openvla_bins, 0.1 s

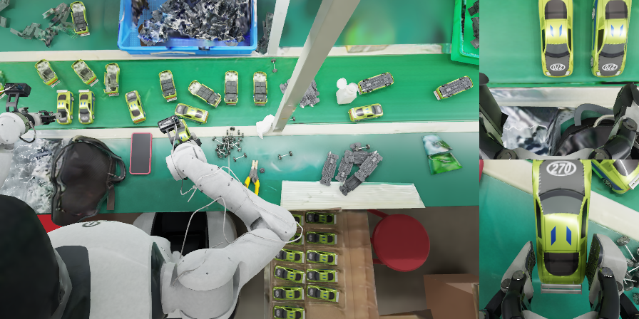R -199 -63 1025, -20 -30 93, 91 -42 6, 58. L -715 -170 1027, -1 -36 93, 100 -2 1, 119. Camera 1092, 0 -15 -99

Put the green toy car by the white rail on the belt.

113 112 131 128 129 131 38 128 128 128 128 128 128 255
